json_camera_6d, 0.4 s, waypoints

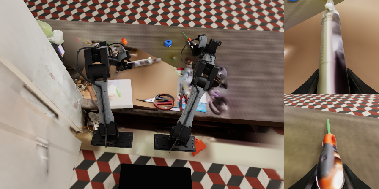R 365 -345 1127, -30 -59 75, 95 -26 17, 35. L -79 -194 1034, 82 9 56, 22 86 -45, 38. Camera 839, 1 -48 -88
{"right": {"position": [0.365, -0.345, 1.127], "rotation": [-0.097, -0.765, -0.636, 0.949, -0.263, 0.172], "gripper": 0.035}, "left": {"position": [-0.079, -0.194, 1.034], "rotation": [0.523, -0.494, -0.695, 0.215, 0.865, -0.453], "gripper": 0.038}}

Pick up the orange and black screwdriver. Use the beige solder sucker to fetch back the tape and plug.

{"right": {"position": [0.362, -0.345, 1.128], "rotation": [-0.095, -0.766, -0.636, 0.948, -0.265, 0.178], "gripper": 0.000}, "left": {"position": [-0.073, -0.188, 1.036], "rotation": [0.492, -0.518, -0.700, 0.205, 0.850, -0.485], "gripper": 0.000}}
